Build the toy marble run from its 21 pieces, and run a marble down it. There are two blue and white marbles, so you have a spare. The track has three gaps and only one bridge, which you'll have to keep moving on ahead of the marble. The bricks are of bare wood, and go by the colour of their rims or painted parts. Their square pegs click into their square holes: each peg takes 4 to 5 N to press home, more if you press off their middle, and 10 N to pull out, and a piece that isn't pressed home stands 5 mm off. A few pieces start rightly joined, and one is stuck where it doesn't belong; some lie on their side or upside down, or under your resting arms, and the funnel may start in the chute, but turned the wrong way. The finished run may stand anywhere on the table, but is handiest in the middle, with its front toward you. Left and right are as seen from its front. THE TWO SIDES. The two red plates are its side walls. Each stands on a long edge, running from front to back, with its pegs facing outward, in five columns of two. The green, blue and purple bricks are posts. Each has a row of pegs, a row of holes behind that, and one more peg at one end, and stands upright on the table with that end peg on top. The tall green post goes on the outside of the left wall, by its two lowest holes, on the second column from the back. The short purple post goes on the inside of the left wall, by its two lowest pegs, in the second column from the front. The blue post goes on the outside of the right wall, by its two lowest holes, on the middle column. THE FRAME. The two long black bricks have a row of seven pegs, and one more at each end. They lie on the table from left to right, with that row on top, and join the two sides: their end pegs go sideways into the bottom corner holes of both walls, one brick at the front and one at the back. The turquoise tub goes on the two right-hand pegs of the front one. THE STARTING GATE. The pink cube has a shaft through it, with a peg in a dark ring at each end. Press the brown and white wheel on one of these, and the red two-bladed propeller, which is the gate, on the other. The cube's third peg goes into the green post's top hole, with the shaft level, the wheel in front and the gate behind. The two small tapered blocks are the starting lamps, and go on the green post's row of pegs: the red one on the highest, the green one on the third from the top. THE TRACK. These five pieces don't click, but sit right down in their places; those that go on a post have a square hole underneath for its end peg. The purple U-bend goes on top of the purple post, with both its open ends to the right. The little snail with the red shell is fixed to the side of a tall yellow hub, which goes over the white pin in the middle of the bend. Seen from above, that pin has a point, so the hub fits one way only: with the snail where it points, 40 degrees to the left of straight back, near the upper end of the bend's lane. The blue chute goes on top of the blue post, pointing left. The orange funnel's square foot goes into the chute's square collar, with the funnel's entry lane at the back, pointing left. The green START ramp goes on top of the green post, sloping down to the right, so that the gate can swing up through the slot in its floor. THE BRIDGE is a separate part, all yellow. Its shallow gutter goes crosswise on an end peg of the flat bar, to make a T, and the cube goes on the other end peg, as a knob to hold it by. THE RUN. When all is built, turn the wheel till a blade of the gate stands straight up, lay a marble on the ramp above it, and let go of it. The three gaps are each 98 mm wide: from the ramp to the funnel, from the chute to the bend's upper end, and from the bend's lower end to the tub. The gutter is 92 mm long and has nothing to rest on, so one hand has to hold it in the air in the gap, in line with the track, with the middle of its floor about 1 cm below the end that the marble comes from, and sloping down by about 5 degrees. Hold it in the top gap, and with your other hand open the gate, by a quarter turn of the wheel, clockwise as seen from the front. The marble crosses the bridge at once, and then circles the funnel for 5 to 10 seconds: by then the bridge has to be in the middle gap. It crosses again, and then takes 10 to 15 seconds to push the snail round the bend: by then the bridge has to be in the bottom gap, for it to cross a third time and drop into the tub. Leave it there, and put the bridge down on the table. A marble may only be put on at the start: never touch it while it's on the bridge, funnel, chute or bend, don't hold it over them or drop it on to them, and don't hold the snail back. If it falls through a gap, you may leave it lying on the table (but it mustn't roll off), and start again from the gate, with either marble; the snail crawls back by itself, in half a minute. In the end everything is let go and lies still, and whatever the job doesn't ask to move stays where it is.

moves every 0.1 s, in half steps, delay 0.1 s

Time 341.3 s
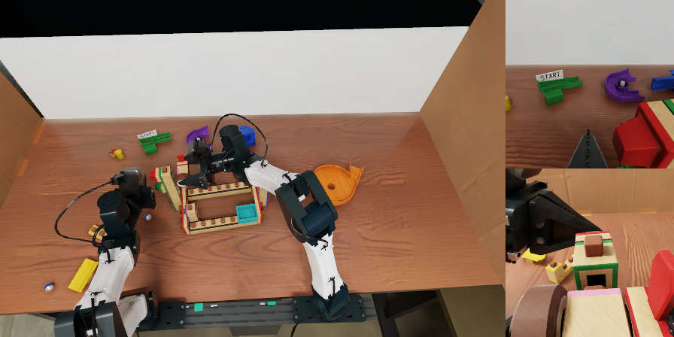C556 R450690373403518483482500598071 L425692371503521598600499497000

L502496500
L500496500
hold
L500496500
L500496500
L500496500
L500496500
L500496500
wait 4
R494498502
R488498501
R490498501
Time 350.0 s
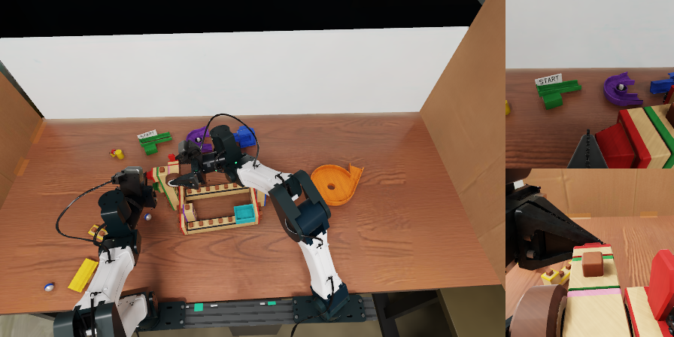C556 R444690373403518483483499598071 L426690372503520598600499497000

R502502496 L502502496
R502502496 L502502496
R502502496 L502502496
R502502496
R502502496 L504502500
R502502496 L504502500
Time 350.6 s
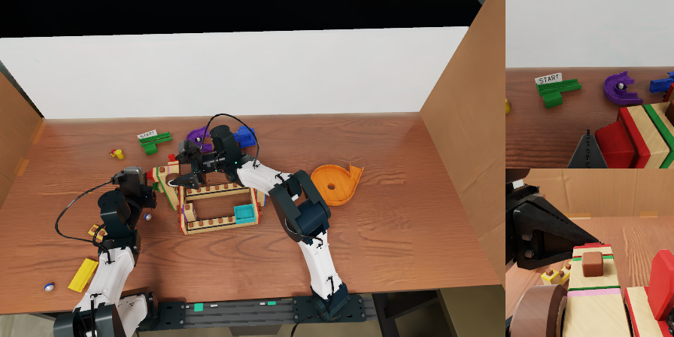C556 R444690373403518483483499598071 L426690371504520598600499496000

R502502496
R502502496
hold
R500502498500500500528
R498502500500500500528
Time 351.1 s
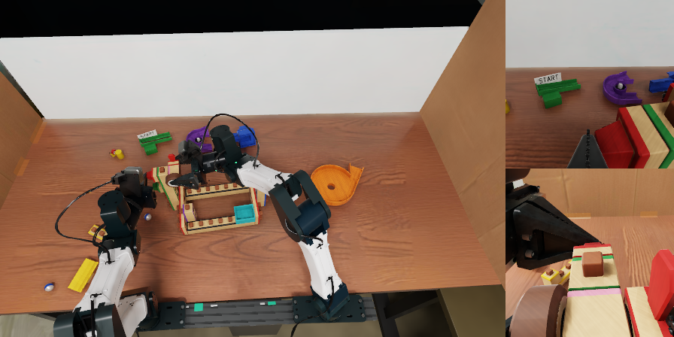C556 R444690373403518483482499598073 L426690371504520598600499496000

R508500500500500500522
R520496505
R533494510
R541484510
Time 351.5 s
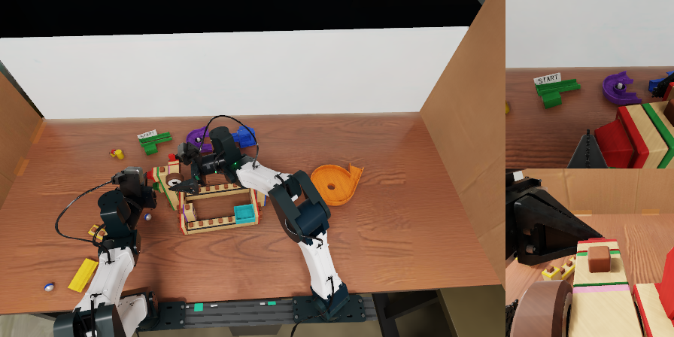C556 R444692372403519482482499598098 L426690371504520598600499496000

R563474520498504502500 L494502492
R581462527500506504500 L489502485
R586466539500516502500 L483500477
R583476549498524500500 L482500471
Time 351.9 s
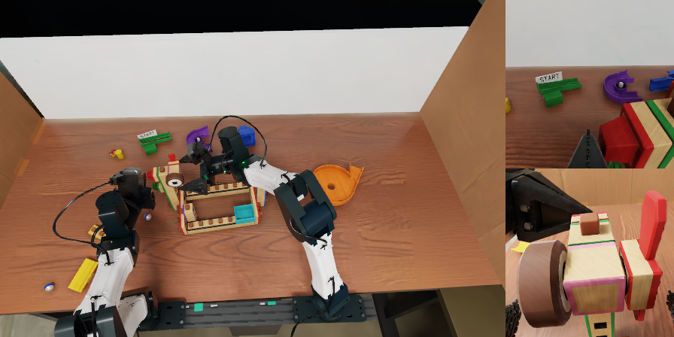C556 R452693374403522486486501599098 L425690370504520598600499496000

R564484540496520500500 L487506475
R557496551494530496500 L489490479
R557504561492538492500 L487474481494500498500
R556504567490544491491 L486442507492496498500
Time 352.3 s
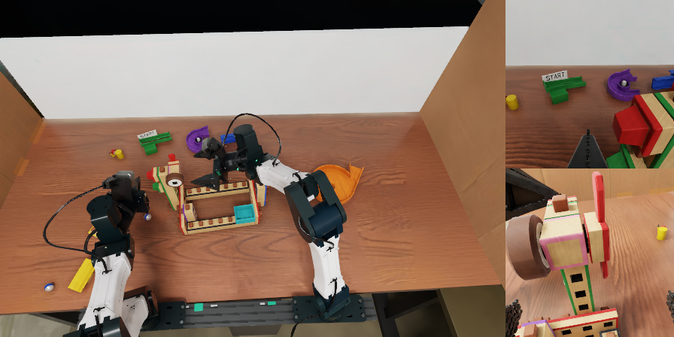C556 R461695380403525496497503600098 L422690366504523597600498497000

R554502571490546491491 L488408535496494498500
R546498563490542493495 L487412545496492498500
R545494561492540496500 L489444559490488495525
R547494559492540496500 L488466571484484493525
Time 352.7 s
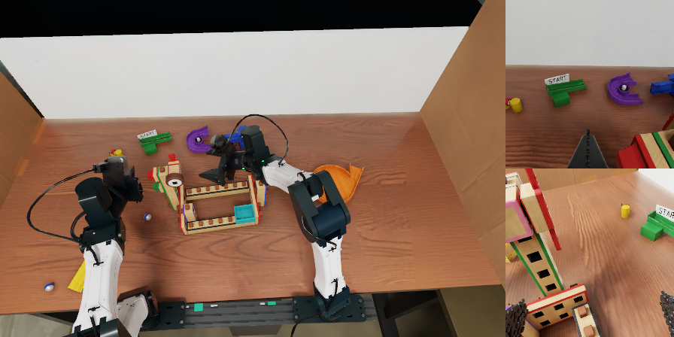C556 R467700388406532513516505599089 L420679371504528596600496497005

R549494561492540496500 L485474581480480491515
R548494563492542498500 L487480585480476493500
R550496563492542498500 L491482588482476495500
R551500561490542497500 L493488588482474497500
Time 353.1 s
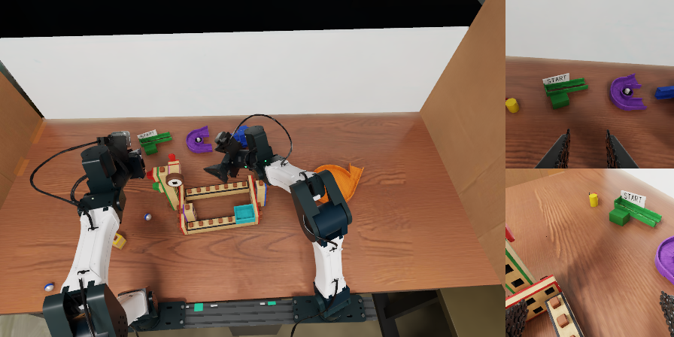C556 R471703395411538528532506594089 L420676384501541591600492502025

R552500565492544498500 L497498586482474499500
R554504565490544495500 L503502584484474501500
R552506563490542495500 L504504574486476503500
R558510571490548495500 L508510573486474503500
